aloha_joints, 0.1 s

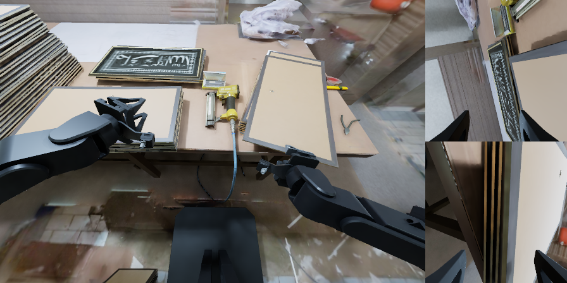R joints -4 50 55 -135 27 4 78, 396 -208 91, 83 -12 -54, 52 -17 84, 60. L joints 14 -66 -34 135 -25 -23 -33, 482 219 209, 89 -34 -31, -25 22 -94, 45. Torso joints 0. Base. Camera 217 23 481, 51 0 -86, 1 -100 0
[0.237, -1.148, -0.595, 2.351, -0.445, -0.397, -0.574, 0.45, -0.073, 0.877, 0.966, -2.354, 0.474, 0.078, 1.360, 0.60, 0.000, 0.000, 0.000, 0.000]

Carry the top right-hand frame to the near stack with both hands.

[0.261, -1.139, -0.603, 2.336, -0.451, -0.403, -0.506, 0.45, -0.078, 0.871, 0.952, -2.303, 0.463, 0.078, 1.328, 0.60, 0.000, 0.000, 0.000, 0.000]
